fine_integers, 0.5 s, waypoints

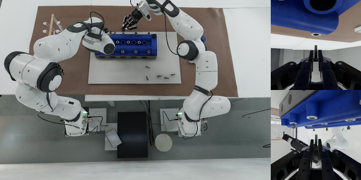R 575 69 153, -57 72 -39, -78 -63 -1, 12. L 576 259 145, 77 39 -51, -45 89 0, 12. Camera -181 -22 1149, 29 0 -96, 0 -100 0
57547,6866,15278,-20609,9731,13526,1203,57639,25928,14543,-4847,20629,2796,1224

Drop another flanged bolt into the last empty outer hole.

58914,6393,13758,-20036,9946,13692,4,57638,25928,14536,-4840,20631,2810,28
